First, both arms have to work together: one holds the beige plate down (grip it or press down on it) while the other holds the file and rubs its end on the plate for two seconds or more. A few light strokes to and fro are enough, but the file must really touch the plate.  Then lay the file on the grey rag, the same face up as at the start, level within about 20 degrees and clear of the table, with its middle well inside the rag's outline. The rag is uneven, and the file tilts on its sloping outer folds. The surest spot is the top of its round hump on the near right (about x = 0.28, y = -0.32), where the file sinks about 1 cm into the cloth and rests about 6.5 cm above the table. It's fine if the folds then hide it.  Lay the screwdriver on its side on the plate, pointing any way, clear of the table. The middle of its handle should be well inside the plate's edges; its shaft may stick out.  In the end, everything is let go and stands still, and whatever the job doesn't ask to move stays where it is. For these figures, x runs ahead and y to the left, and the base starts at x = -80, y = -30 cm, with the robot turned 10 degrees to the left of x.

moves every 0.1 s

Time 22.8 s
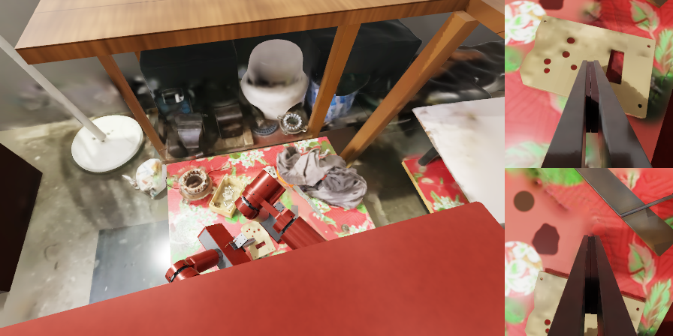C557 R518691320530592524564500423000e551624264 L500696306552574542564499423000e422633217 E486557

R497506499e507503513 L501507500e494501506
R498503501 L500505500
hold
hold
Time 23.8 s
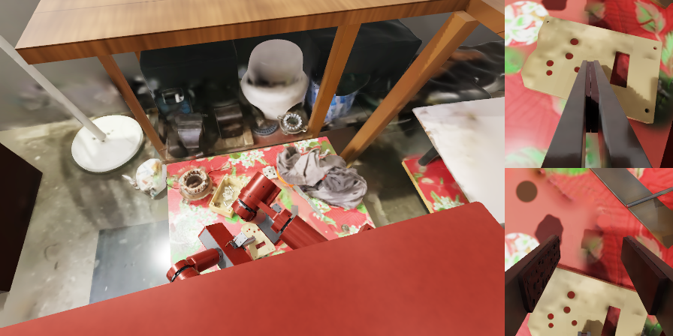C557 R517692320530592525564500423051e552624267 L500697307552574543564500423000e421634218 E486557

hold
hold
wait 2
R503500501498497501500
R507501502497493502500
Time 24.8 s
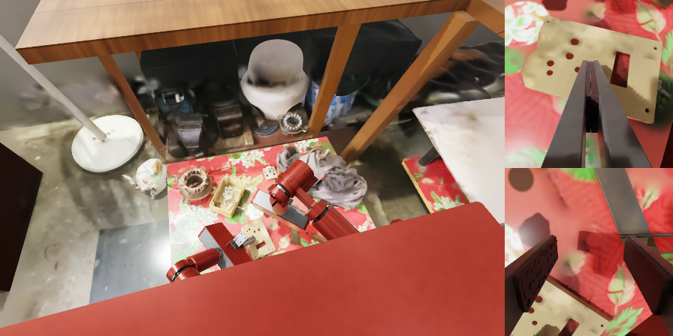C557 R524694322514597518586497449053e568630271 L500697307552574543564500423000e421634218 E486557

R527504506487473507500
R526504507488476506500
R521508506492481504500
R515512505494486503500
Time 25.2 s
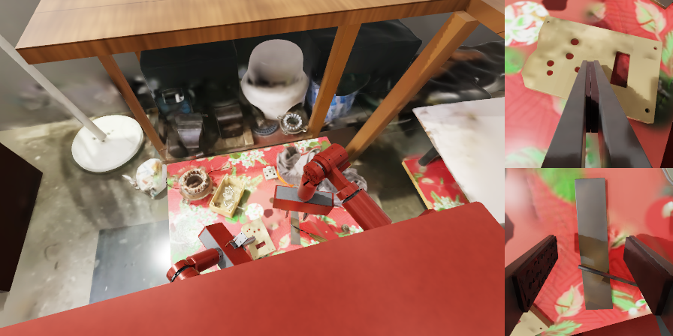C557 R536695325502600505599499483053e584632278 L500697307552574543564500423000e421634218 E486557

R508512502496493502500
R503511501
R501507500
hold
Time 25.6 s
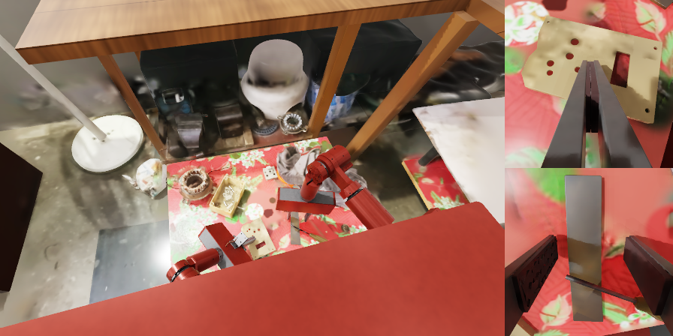C557 R538700326500600501599500490053e586632279 L500697307552574543564500423000e421634218 E486557

hold
hold
R498500501
R497501502
R497500502
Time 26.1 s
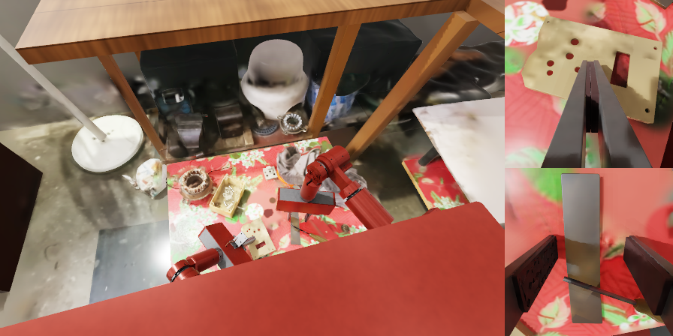C557 R538701326500600500599500489053e586631279 L500697307552574543564500423000e421634218 E486557

R498501501
R500502500
R500502500
R500502500
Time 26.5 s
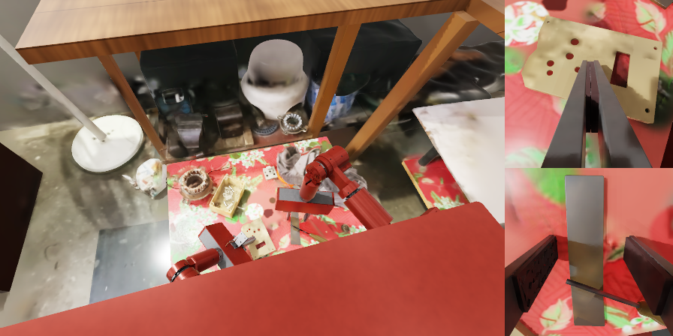C557 R537701326500600501599500489053e586631280 L500697307552574543564500423000e421634218 E486557

R500502500
R500503499
R500502500
hold
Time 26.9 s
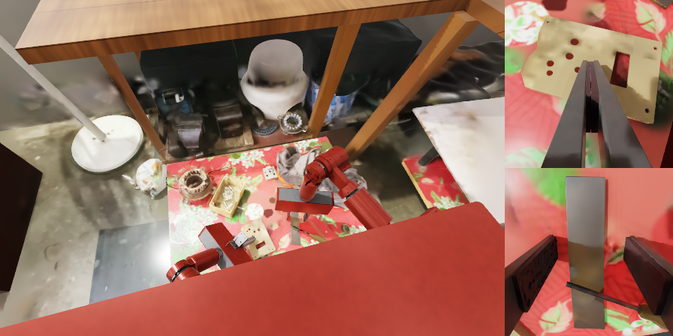C557 R537702326500600501599500490053e586631280 L500697307552574543564500423000e421634218 E486557

hold
R500499500
R501498499
hold
hold
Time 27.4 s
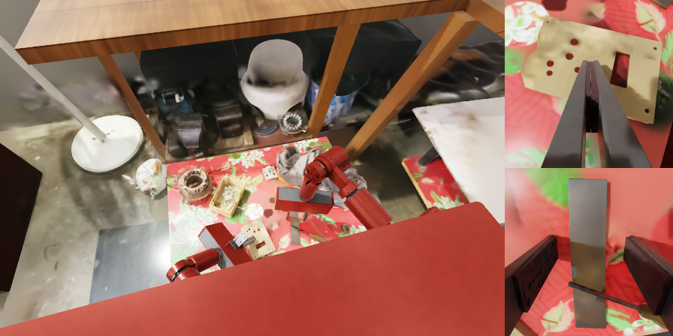C557 R537701327499600501599501490053e586631280 L500697307552574543564500423000e421634218 E486557

hold
hold
R500500500500500500460
R500500500500500500460
R500500500500500500463
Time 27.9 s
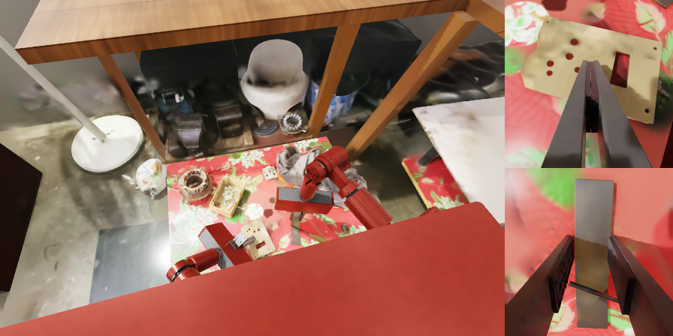C557 R537701327499600501599501490026e586631280 L500697307552574543564500423000e421634218 E486557

R500500500500500500475
R500500500500500500475
R500500500500500500475
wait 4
R492499501
R485497502
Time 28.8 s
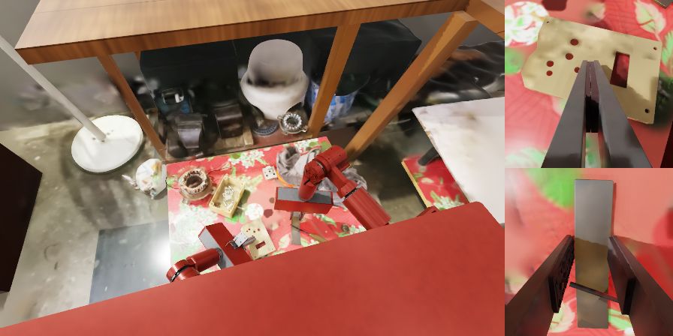C557 R536701326500600501599500490026e584631280 L500697307552574543564500423000e421634218 E486557

R472494502
R461492503
R474476503503505499490
R493462502505511497490
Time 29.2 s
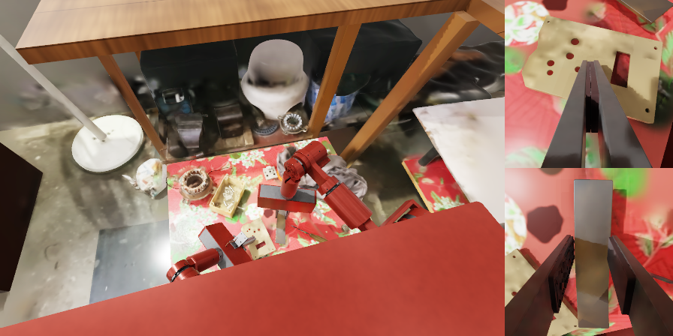C557 R524694326501600503599499484026e574629282 L500697307552574543564500423000e421634218 E486557

R501474502510522495490
R502489502514531493490
R503493501515532491490
R502492501515532491490
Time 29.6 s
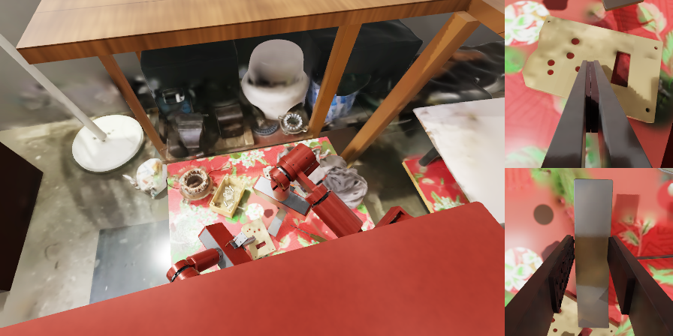C557 R526687329518596520580497441026e566628277 L500697307552574543564500423000e421634218 E486557

R498498498512526494490 Le496500503
R495504496509519495490 Le496501503
R495508496505511497490e491496502 L498502499500501501500
R494509496502503499490e499499506 L498503499
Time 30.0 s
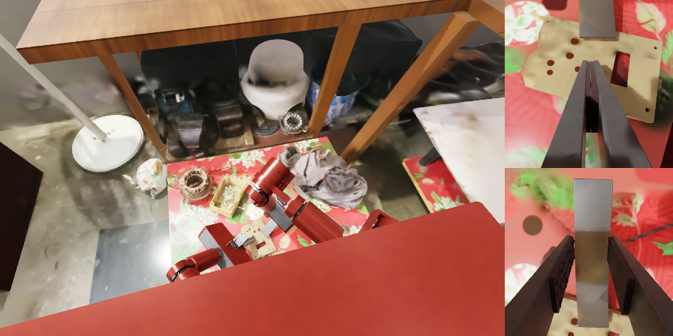C557 R524690326530593523563499423026e559626275 L500698307552574543564500423000e420634219 E486557

R497506498 L499504500
R499504500 L499504500
R500502500
hold
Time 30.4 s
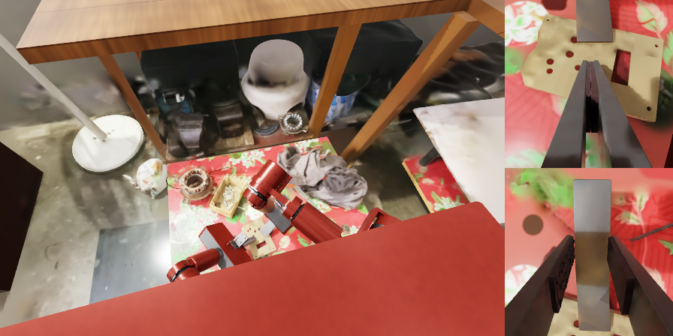C557 R524691326530592525563500422026e559626275 L500698307553573543563500423000e420634219 E486557

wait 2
R499501499
R498502498
R497501498
R497501498
R498501498e503499509
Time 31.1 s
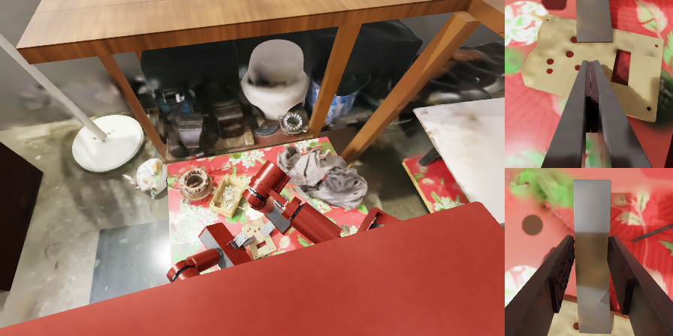C557 R524692326531592525563500422026e559626275 L500698307553573543563500423000e420634219 E486557

R497501498e504499510
R496501498
R497500498
R498500497
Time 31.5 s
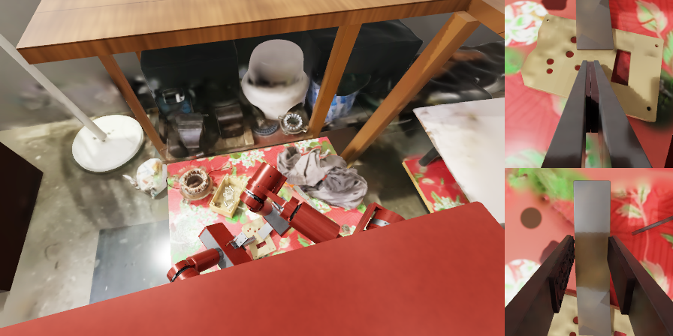C557 R522692325531592525563500422026e559626278 L500698307553573543563500423000e420634219 E486557

R498500498
R497501498e502499508
R497501497e503499509
R498500498
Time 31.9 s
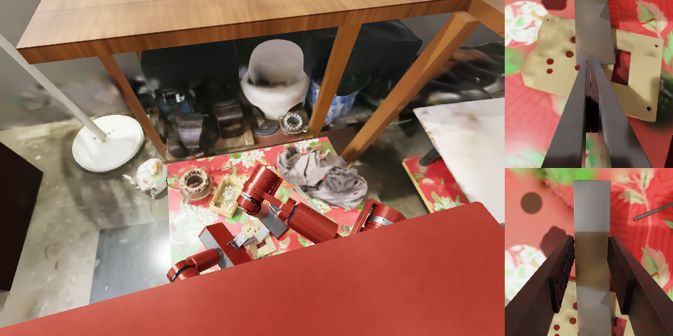C557 R519693323529593524564500423026e559625279 L500698307553573543563500423000e420634219 E486557

R498500498
R500501500
R502501502
R503500502
R503500502e506500509
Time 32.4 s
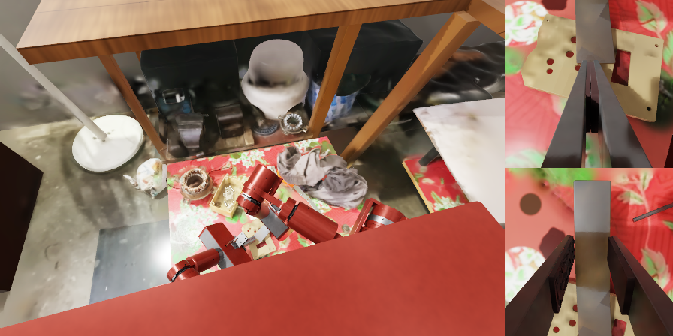C557 R520693323529592524563500423026e559625279 L500698307553573543563500423000e420634219 E486557

R503501502e506499510
R503501503
R503500502
R503500502
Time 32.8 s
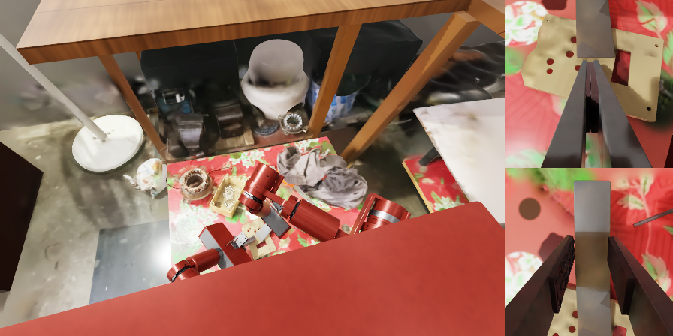C557 R521693324529592524563500423026e561625282 L500698307553573543563500423000e420634219 E486557

R503500502
R502500502
R503501502e505499508
R503501502e506499509
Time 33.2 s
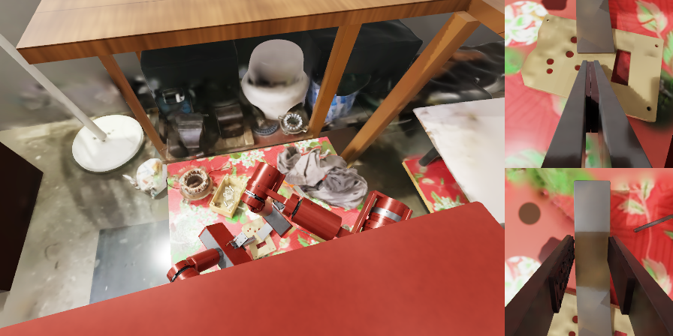C557 R522693325529593524564500423026e562625284 L500698307553573543563500423000e420634219 E486557

R504500504
R503500503
R501500500
R498501498
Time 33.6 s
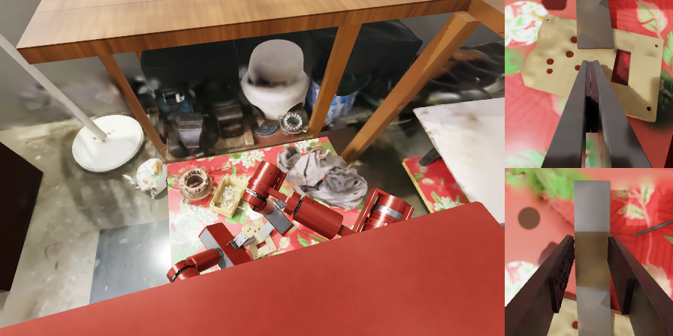C557 R523694326529592524563500423026e563625285 L500698307553573543563500423000e420634219 E486557

R497501498
R497500498
R498500498
R498500498e501498505
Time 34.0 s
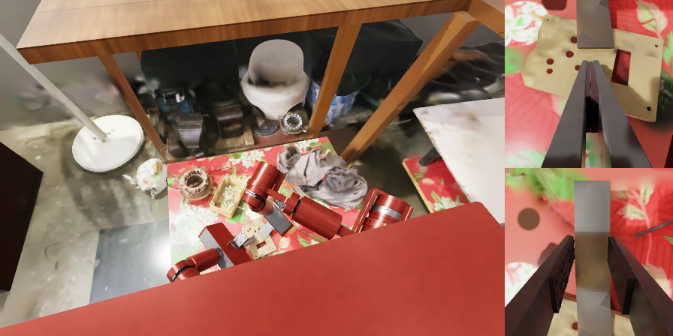C557 R523694325530592525563500423026e563625285 L500698307553573543563500423000e420634219 E486557

R498500498e501498506
R498501498
R497501498
R497500498
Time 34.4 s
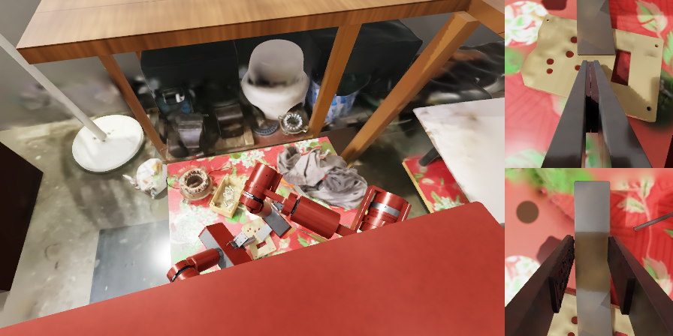C557 R522694325530592524563500423026e562625286 L500698307553573543563500423000e420634219 E486557

R497500498
R498500497
R498500497
R497501498e500498505
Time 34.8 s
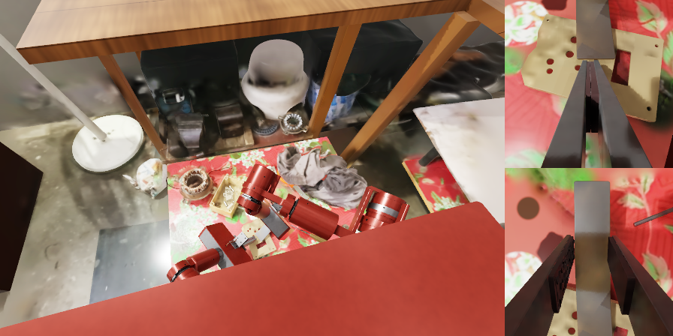C557 R521694324530592525563500422026e561624285 L500698307553573543563500423000e420634219 E486557

R499501500e502498507
R502501502
R503501502
R503500502
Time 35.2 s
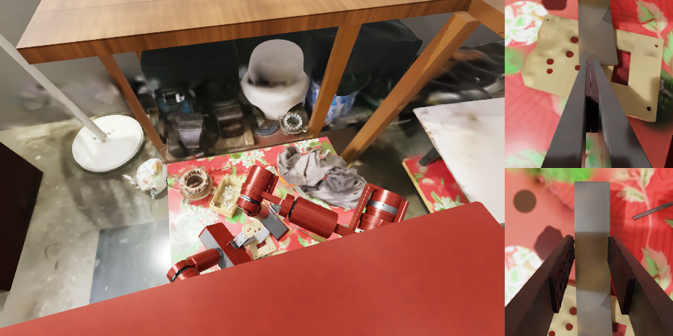C557 R520695323530592524563499423026e562624287 L500698307553573543563500423000e420634219 E486557

R503500502
R503500503
R503500503
R503501502
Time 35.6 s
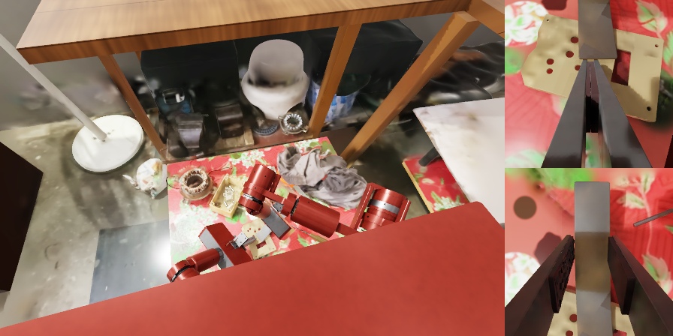C557 R521695324530592524563500423026e563624288 L500698307553573543563500423000e420634219 E486557

R503501502
R503500502e504499506
R503500502e504499507
R503500503
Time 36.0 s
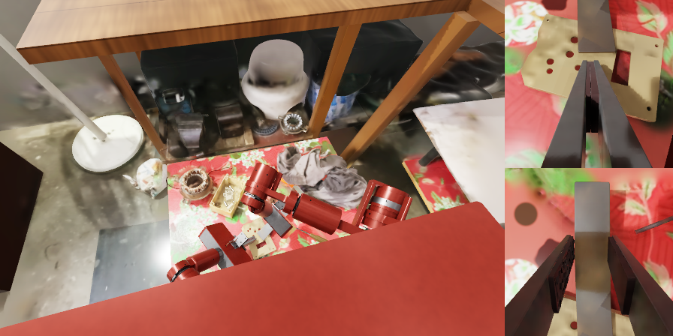C557 R522695325530592524564500423026e564624289 L500698307553573543563500423000e420634219 E486557

R503501503
R503501502
R502500501
hold
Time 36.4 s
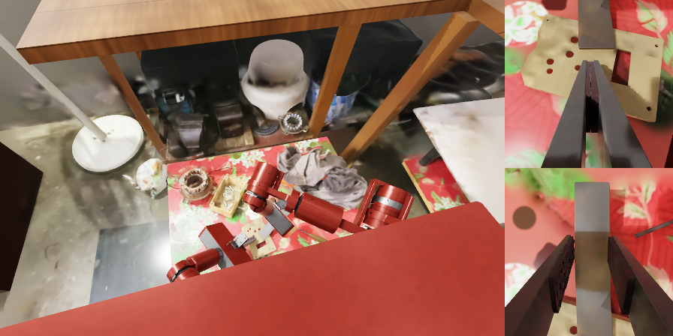C557 R523695326530592524563500423026e565624290 L500698307553573543563500423000e420634219 E486557

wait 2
R503494502 L499498499
R506487504 L499496499
R513476509499499500490 L498491498
R520466514 L497486497
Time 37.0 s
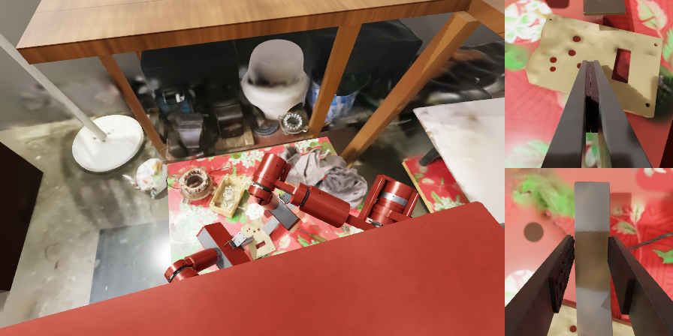C557 R527687328529593524565499424026e570624293 L499696306552574543563500423000e419634218 E486557

R532467522499497501490 L495481495
R541472527497493503490 L493478493
R547483530496490503490 L486478487
R549491532496489504490 L480479482
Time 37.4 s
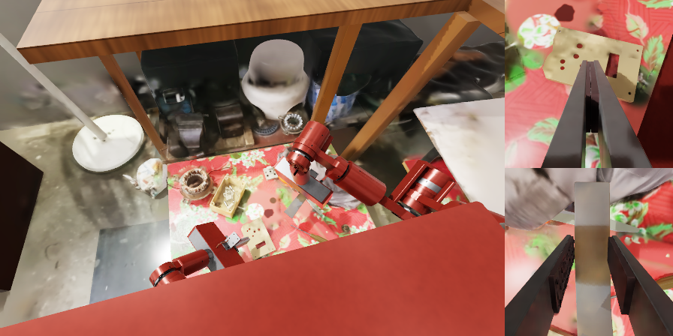C557 R545677340523595523574498432026e588622301 L494686302552574543563500423000e416635214 E486557

R549494531495489504490 L478485480e489501475
R549494532495488504490 L478489480e490500473
R548494532495488504490e546490502 L481492481
R549494531495489504490e541489500 L483492484
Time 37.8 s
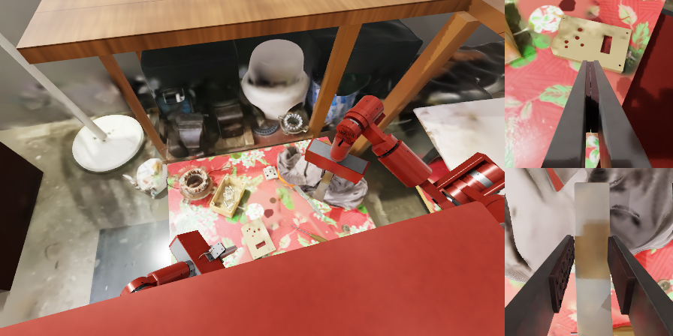C557 R565675354513597519586499449026e609618304 L485681295552574543563500423000e411635205 E486557

R543501527496490504490 L485494486
R538508524497491503490 L487495487e497498482
R524518515498495501490 L490496490e501497483
R512525507499499501490 L492497492
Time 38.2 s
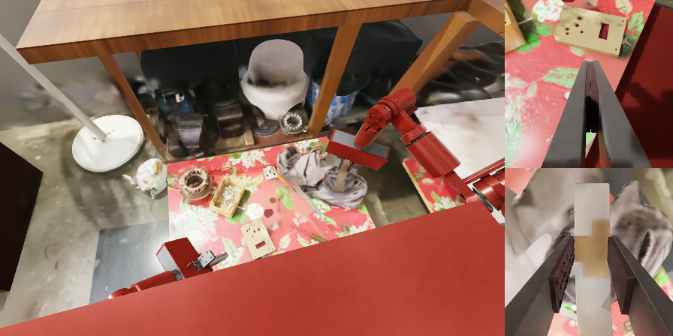C557 R580679363508598516590500457026e620614303 L480679290552574542563500422000e409634198 E486557

R504521502 L495497494
R501514500 L497498496
R500506500 L499499498e503499495
Le504499495
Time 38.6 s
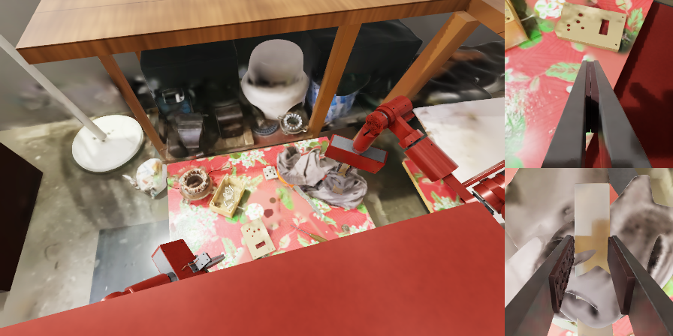C557 R580684363507599516591500458026e620615302 L478679289551575542563501422000e408634196 E486557

hold
hold
hold
R499500500500499500525 L501500500500500500540
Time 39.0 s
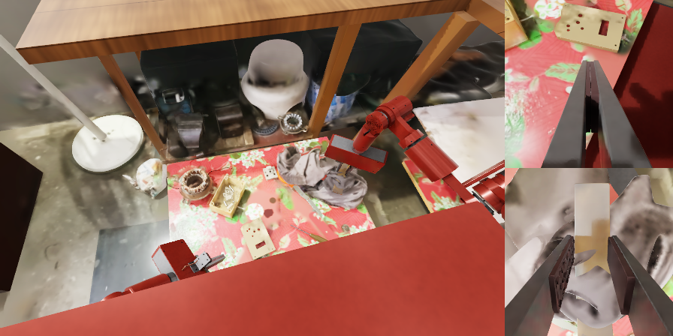C557 R580684363507599516591500458029e620615302 L478679289552575542563501422007e409634196 E486557

R499500500500499500525 L501500500500500500540
R500500500500500500517 L501500500500500500540
L500500500500500500527
L500500500500500500510
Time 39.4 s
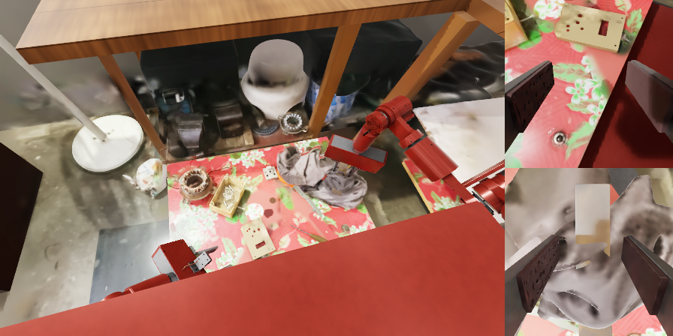C557 R580684363507599516591500458050e620615302 L478679288552575542563501422059e409634196 E486557

hold
hold
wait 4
R500493500
R500486500
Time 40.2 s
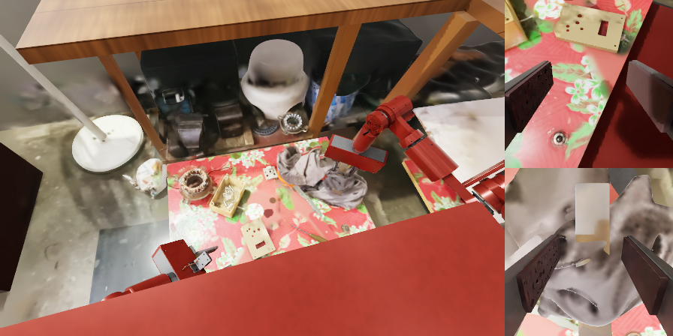C557 R580683363507599515591500459050e620615302 L478679288552574542563501422060e409634196 E486557

R498474496500497499500
R496465491499493499500
R491480479498483500500 Le506499495
R487495468497475499500 Le506499495
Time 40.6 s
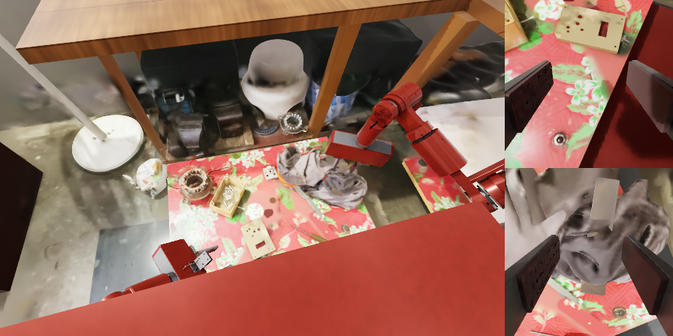C557 R575673357504599515597500477050e622613304 L478678289552574542563501422060e410633196 E486557

R486502463497473499500
R485503463497472499500
R485503463497472499500
R486504463496473499500
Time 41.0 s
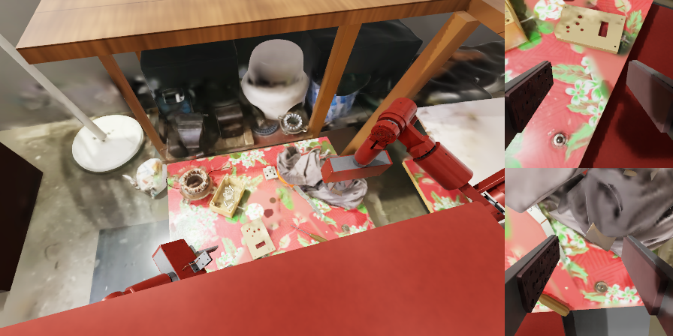C557 R569674343501599512599498514050e625614300 L478678289552574542563501422060e410633196 E486557

R486504463496473498500e498506493
R485503464497472499500e496506493
R485504463497472499500
R485504462497472499500
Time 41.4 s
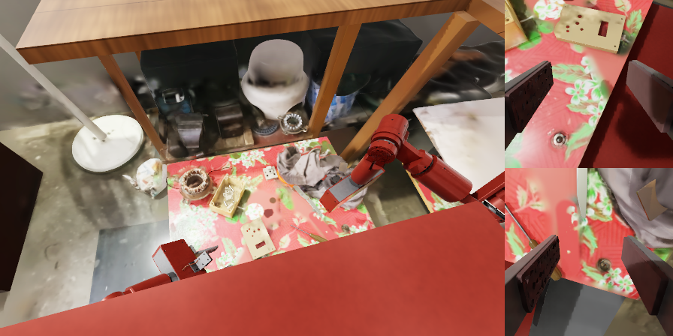C557 R563676325499600507581496558050e624616298 L478679289552574542563501422060e410633195 E486557

R485504464496473499500
R485504464496473499500
R487514470497477499500
R490524475498481499500 Le504499496
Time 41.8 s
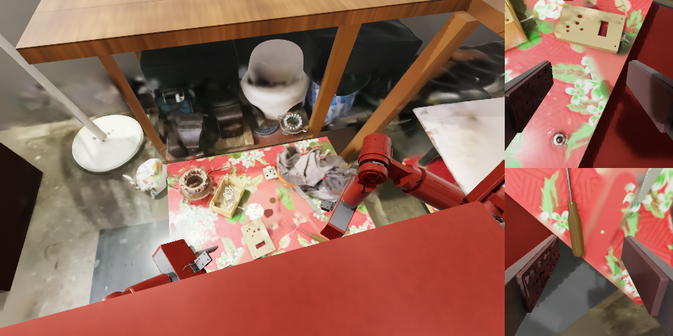C557 R558679311500600501556499583050e622618298 L478679289552574542563501422060e410633195 E486557

R495528485499490499500 Le504499496
R498528493500496500500e499509484
R499521497e499508485
R500514498
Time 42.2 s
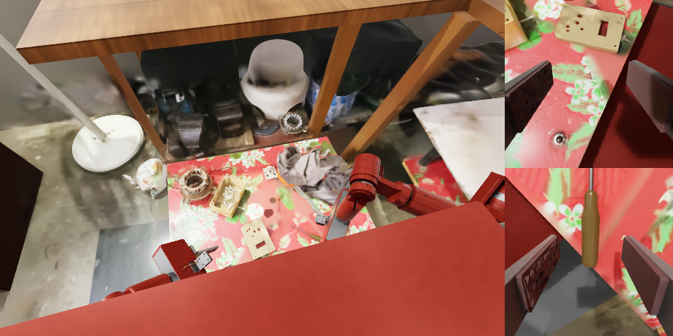C557 R557691306500600500547500588050e621621292 L478679289552574542563501422060e412633195 E486557

R500507499
hold
hold
hold
R500504500
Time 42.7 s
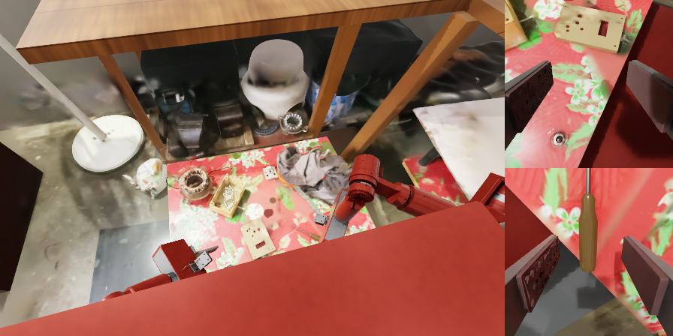C557 R556692307500600501547499588050e621621291 L478679289552575542563501422060e412633195 E486557

R500509500
R500516499
R500520498
R500515497
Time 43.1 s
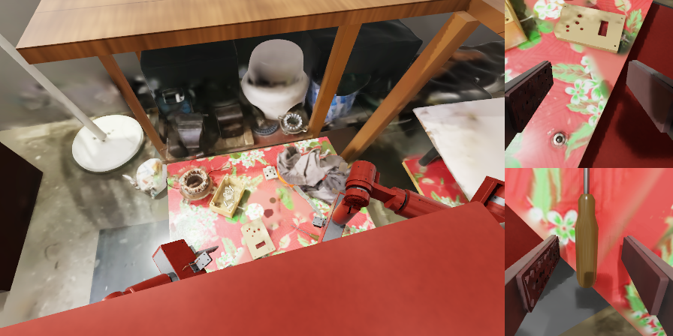C557 R556698307500600501547499588050e621622290 L478679289552575542563501422060e412633195 E486557

R500509498499501500500e497506489
R500504500e497505491
hold
hold
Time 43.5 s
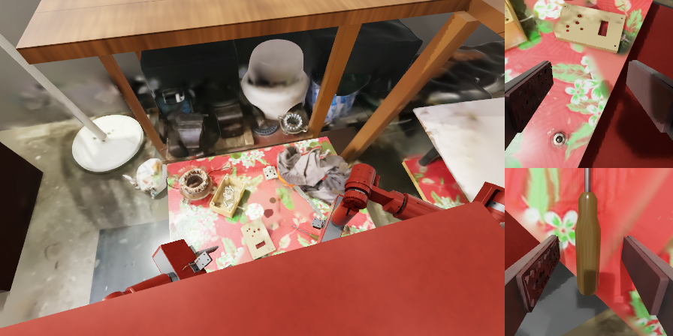C557 R556700307500600500548500588050e621624287 L478679289552575542563501422060e412633195 E486557

hold
R500500500500500500460
R500500500500500500460
R500500500500500500467
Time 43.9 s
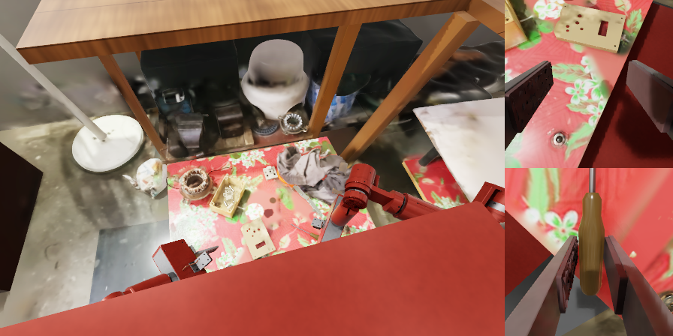C557 R556700307500600500548500588020e621624287 L478679289552575542563501422060e412633195 E486557

R500500500500500500480
R500500500500500500481
R500500500500500500481
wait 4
R500493500
R500485500
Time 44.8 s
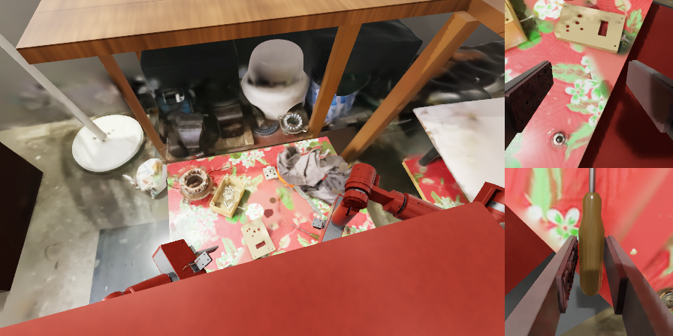C557 R556699306500600500548500588020e619624288 L478679289552575542563501422060e412633195 E486557

R491476501500503500490
R481468501500506500490
R462480502500512500490
R448494503501517500490
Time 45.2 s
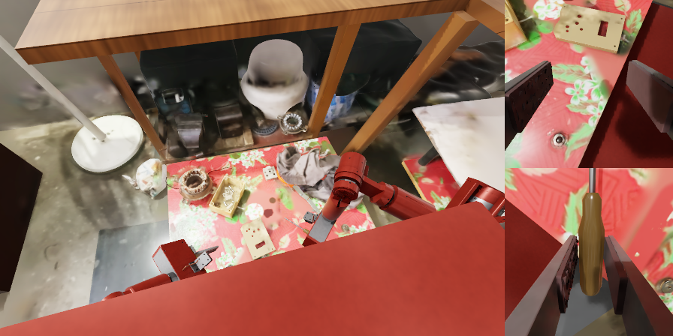C557 R545690306500600499560500580020e608625291 L478679289552575542563501422060e412633195 E486557

R443497502501517500490
R442498502500517501490
R443498501500517501490e442503494
R443498502500518500490e441499492
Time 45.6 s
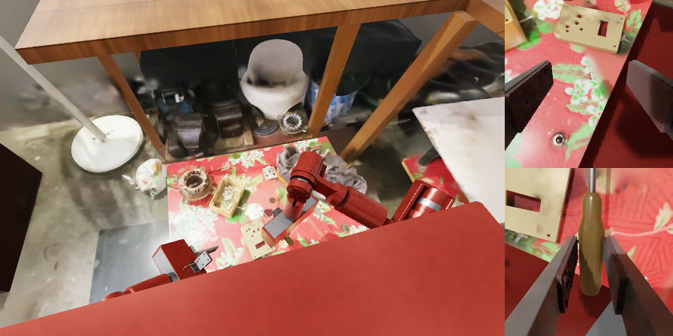C557 R521689307501600500580500561020e584627291 L478679289552575542563501422060e412633195 E486557

R447500501500516500490
R453503501500514501490
R470514501500509501490
R484524500500505500490
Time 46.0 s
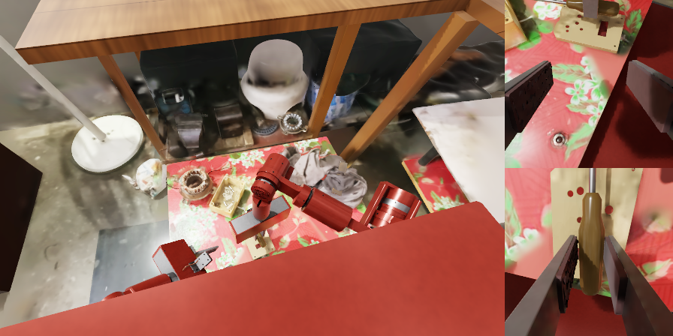C557 R504692308499600499589501546020e568625289 L478679288552575542563501422060e412633195 E486557

R494520500
R499513500
R500506500
hold
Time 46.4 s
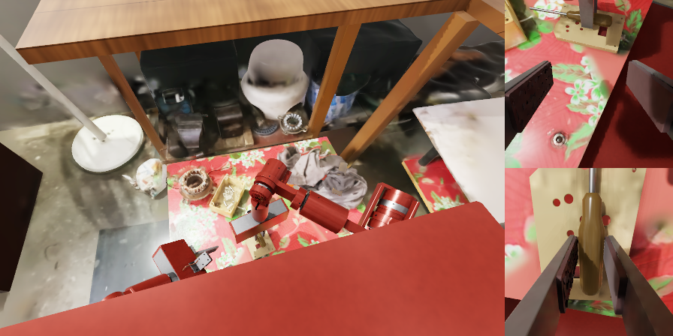C557 R504698310501600500590499543020e567625288 L478679288552575542563501422060e412633195 E486557

hold
hold
R499500500501500500531
R499500500501500500531
R500500500500500500520
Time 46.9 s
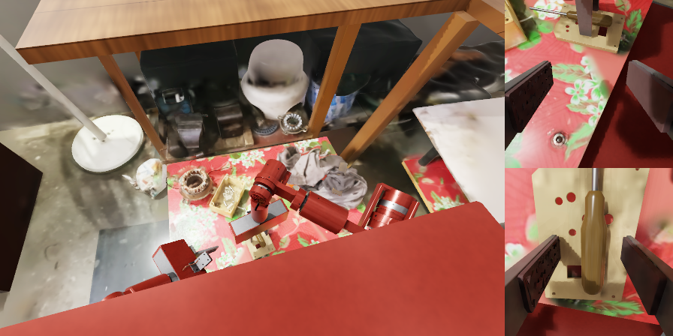C557 R504698309501600501590499544048e567625288 L478679288552575542563501422060e412633195 E486557

hold
hold
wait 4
R500494500
R500488500
